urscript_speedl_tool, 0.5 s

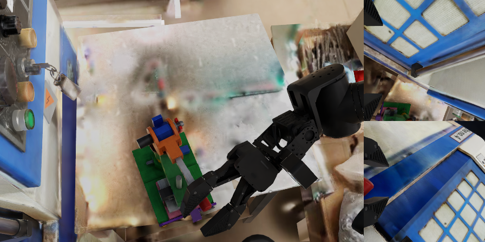R 26 839 132, -72 27 -65, -66 -57 49, 53. L -209 511 -73, -32 84 44, 81 0 59, 108. Camera 1039, 0 93 37, 100 0 0

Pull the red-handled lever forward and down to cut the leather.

speedl(in_tool([-0.014, 0.010, -0.016, -0.26, 0.04, -0.66]), a=5) # right
rq_move(128) # right
speedl(in_tool([0.000, 0.000, 0.000, 0.00, 0.00, 0.00]), a=5) # left
rq_move(0) # left
